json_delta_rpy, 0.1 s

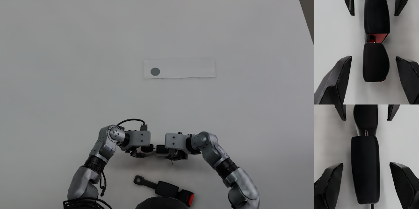R 315 -14 44, 3 68 -73, 100 -6 -1, 54. L 318 61 46, -5 -65 -76, -100 6 1, 55. Camera 75 20 1020, 39 0 -92, 1 -100 0

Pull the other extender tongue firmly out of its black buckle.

{"right": {"position": {"x": -0.5, "y": -0.3, "z": -1.6}}, "left": {"position": {"x": 0.2, "y": 0.1, "z": -1.6}, "grip": 0.65}}
